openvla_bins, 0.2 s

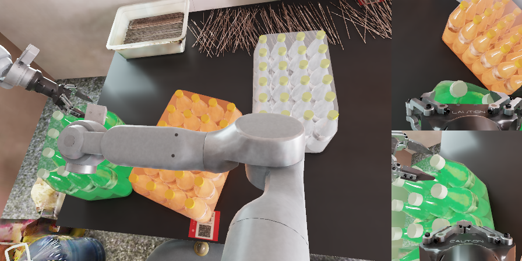R -300 50 749, -26 9 96, 95 18 24, 0. L -359 -71 800, 68 42 60, 26 62 -74, 101. Camera 858, -21 -45 -87

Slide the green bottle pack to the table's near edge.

128 132 126 128 127 128 0 126 129 126 128 128 129 255
